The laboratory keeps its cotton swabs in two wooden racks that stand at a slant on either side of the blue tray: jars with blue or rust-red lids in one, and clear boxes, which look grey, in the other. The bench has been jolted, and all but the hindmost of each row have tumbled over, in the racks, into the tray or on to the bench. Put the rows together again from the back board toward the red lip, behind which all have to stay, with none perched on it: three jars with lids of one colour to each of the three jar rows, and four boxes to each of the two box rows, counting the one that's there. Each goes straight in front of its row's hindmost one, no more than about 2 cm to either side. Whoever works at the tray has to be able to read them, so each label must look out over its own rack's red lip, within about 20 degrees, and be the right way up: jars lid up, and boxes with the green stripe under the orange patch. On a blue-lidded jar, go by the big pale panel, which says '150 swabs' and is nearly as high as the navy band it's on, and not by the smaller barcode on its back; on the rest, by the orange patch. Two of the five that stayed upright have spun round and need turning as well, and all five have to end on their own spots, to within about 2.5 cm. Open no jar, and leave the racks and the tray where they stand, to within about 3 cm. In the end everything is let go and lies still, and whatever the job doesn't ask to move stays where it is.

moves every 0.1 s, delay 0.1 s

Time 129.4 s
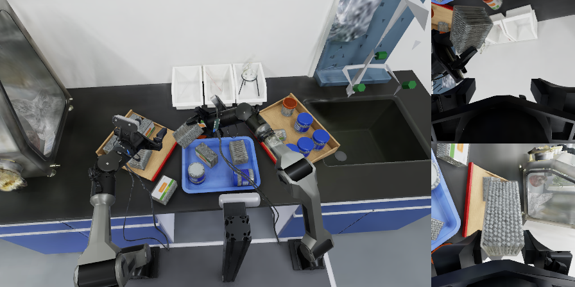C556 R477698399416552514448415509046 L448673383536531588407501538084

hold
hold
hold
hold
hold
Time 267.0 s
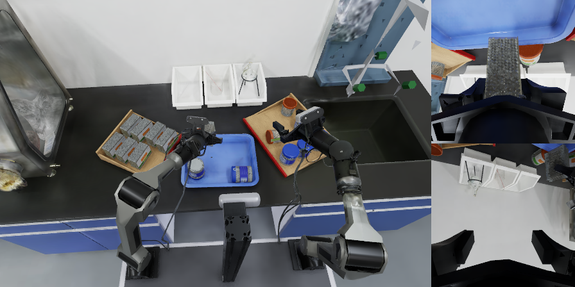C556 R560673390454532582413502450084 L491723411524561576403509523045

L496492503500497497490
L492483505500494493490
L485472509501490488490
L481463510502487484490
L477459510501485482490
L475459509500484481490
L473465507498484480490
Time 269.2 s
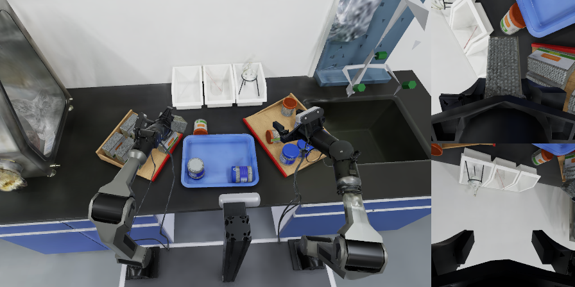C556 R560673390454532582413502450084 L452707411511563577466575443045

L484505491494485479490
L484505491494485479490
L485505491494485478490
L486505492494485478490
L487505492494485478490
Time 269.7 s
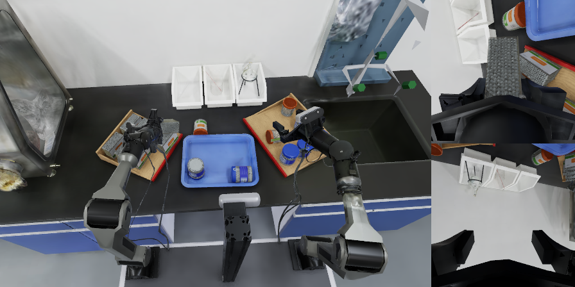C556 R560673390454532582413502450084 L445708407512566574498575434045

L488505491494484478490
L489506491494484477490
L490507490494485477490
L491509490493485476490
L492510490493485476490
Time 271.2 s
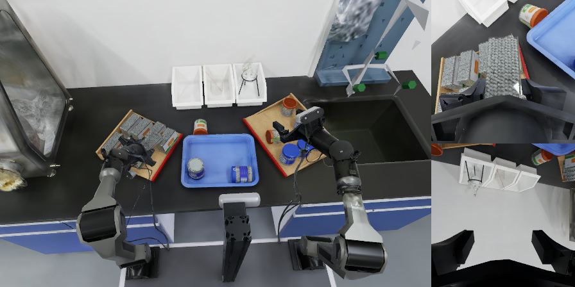C556 R560673390454532582413502450084 L431722392518571568581529448045

L508523488490493483490
L509526487489493483490
L510525488489494484490
L510523490490495485490
L511522491491496486490
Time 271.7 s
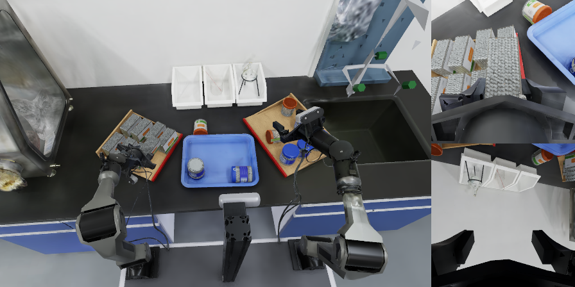C556 R560673390454532582413502450084 L430726389519573566587518454045

L512521491491496486490
L512520491491497487490
L512520491491497487490
L512520491491497487490
L513517491492498488490
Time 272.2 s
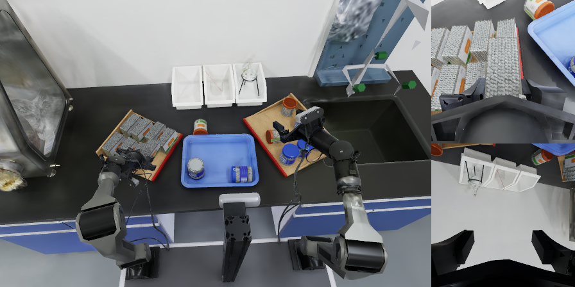C556 R560673390454532582413502450084 L430729387520575564590512457045

L513514493493498488490
L514513494494499489490
L514512494494499489490
L514512494494500490490
L513512494494500490490
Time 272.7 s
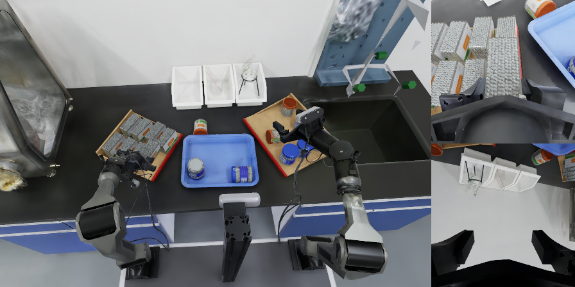C556 R560673390454532582413502450084 L430731387521575563591509459045

L511509495495500492490
L508506497497500495490
L505503498498500497490
L502501499
hold
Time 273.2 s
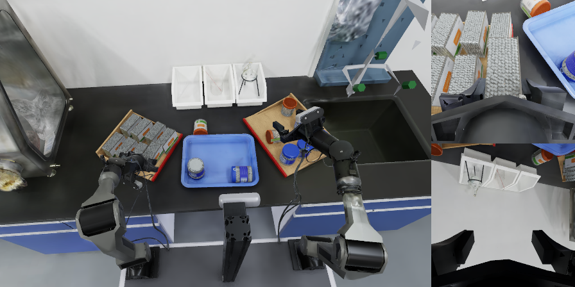C556 R560673390454532582413502450084 L433733386526576560591502459045

hold
hold
hold
R497503503499497497500 L500506501
R493505507498494493500 L500513502501501499490
R488510510496491488500 L499519502
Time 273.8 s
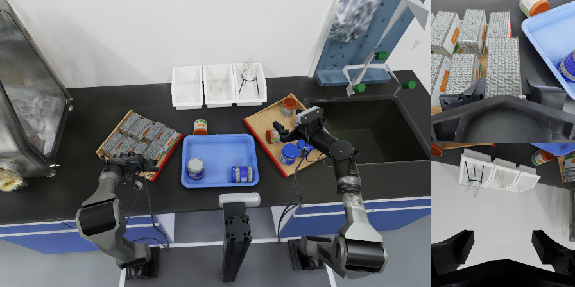C556 R559675391453534581414502449084 L433735385528576559591499459045

R486514512496489484500 L497521503
R485521511494488482500 L494520503
R486526511493487482500 L493518502
R488531509492488481500 L494515502
R489533508492488481500 L495513502
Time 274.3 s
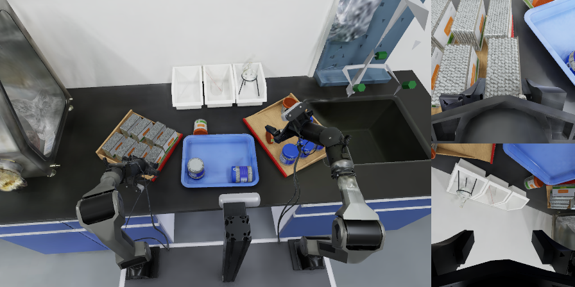C556 R553685396450552569427516434084 L432743386528575560591499459045

R491534506492488481500 L497510501
R493534506492489481500 L498509500
R495533505492489481500 L499505499
R497532505492489481500 L501502499
R499530505493489480500 L501501498
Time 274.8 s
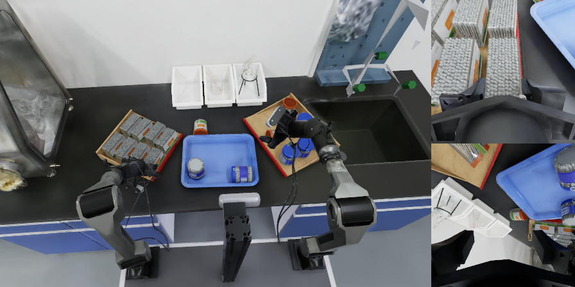C556 R549702398455573551446523419084 L430746387527575561591500460045

R500529505494489480500 L501501497
R502527506495489479500 L502501497501501501514
R503525507495489479500 L502501497501501501510
R504522509496489478500 L502501497500501501506
R506520510497489478500 L501499499
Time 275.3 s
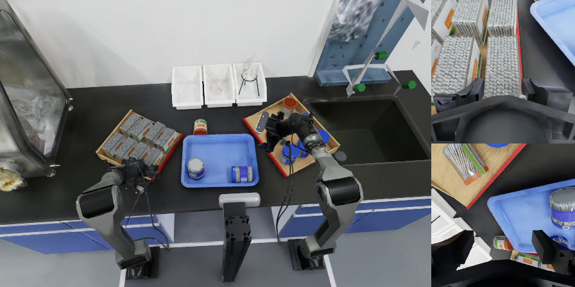C556 R548718401469588536468526409084 L430746386526575561591501459055

R507517512499490477500 L498492494
R508515514500490477500 L495485488
R509512515500490477500 L492474483502502501500
R510510516501490477500 L492466480503504502500
R511502511502493482500 L496473484502504502500
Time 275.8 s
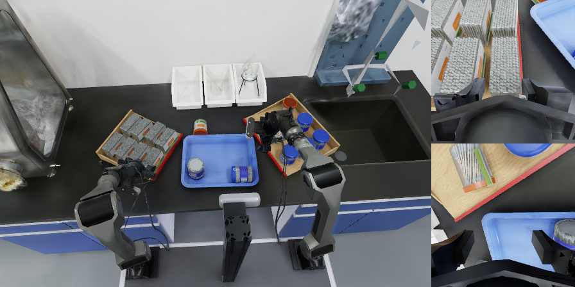C556 R548730406489595528491527404084 L427739383525574562591503459055

R511502512502493481500 L498473491505507506530
R512503516502493478500 L499471498509510510530
R512506518502492475500 L500467504513512513517
R513508518502492474500 L500466509514514515500
R513505516503492476500 L500467510515514517500
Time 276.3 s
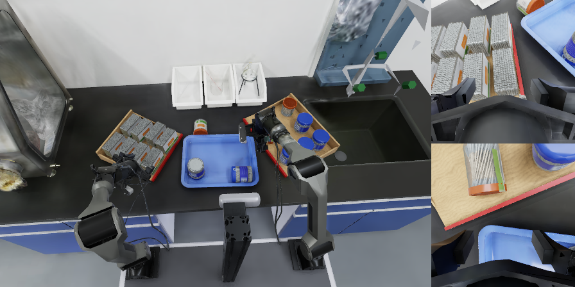C556 R547740412509596525509524403084 L427728381525570567583520449084

R513500515504493478500 L501468510514514517500
R514489511504496484500 L502469510514514518500
R515480507505499489500 L503471509514514517500
R515475505505500492500 L503479507510510513500
R515473504506500493500 L503481507509509512500
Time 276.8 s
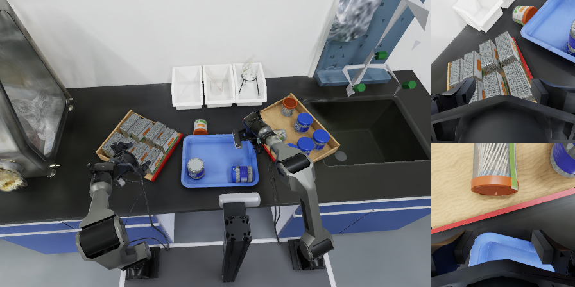C556 R547747415519595525519522404084 L427718383523564573568543440084

R515473504506500494500 L504481507509508511500
R515474503505500494500 L503481507509508512500
R513477503505500494500 L502485506507506509500
R510484502503500495500 L502486506507505508500
R506491502502500497500 L502486506507505508500
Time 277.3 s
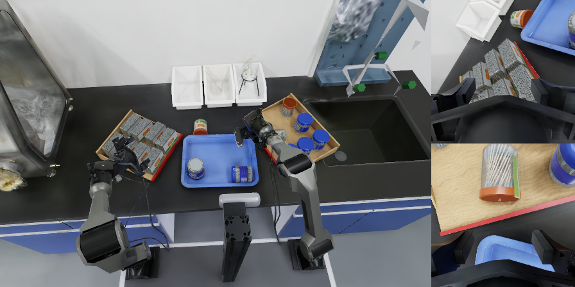C556 R549742416523593529519524405084 L428713384523561576556556438084

R502496501 L502485506507506509500
R500498501 L502484507507506509500
L502484507507505509500
L501488506506504507500
L500491505504502505500
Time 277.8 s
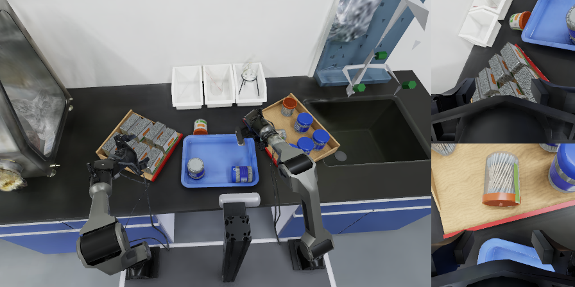C556 R550741416525592530520525405084 L429710385524559577544564437084

L499493505503500503500
L499493505503500502500
L499493505503500502500
L498493505503500502500
L498494505
